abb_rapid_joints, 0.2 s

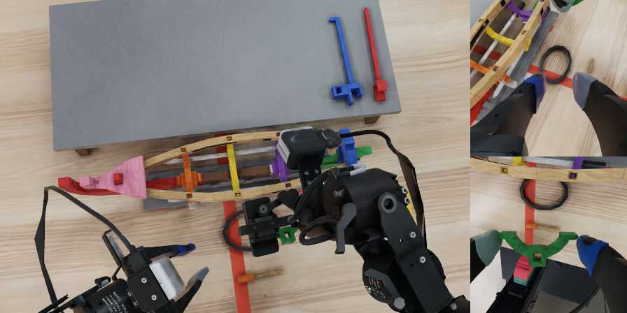R joints 7 11 -20 109 24 -21 -87, 223 -59 138, 9 27 -96, 11 -96 -26, 73. L joints 0 -55 54 101 -17 -10 -12, 189 55 132, 41 -78 -47, -91 -41 -10, 25. Camera 130 14 824, 26 -3 -97, -12 -99 0
T_ROB_R: MoveAbsJ [6.6,10.8,-20.5,108.7,23.9,-20.9,-87.1], vmax, fine, tool0;
T_ROB_R: g_MoveTo 73.4;
T_ROB_L: MoveAbsJ [0.3,-55.3,53.6,100.6,-17.2,-10.0,-12.3], vmax, fine, tool0;
T_ROB_L: g_MoveTo 25.1;

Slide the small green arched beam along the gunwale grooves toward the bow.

T_ROB_R: MoveAbsJ [21.2,11.7,-30.0,99.4,30.8,-28.5,-89.4], vmax, fine, tool0;
T_ROB_R: g_MoveTo 61.9;
T_ROB_L: MoveAbsJ [-0.1,-55.2,53.5,104.9,-12.6,-5.6,-6.3], vmax, fine, tool0;
T_ROB_L: g_MoveTo 24.6;
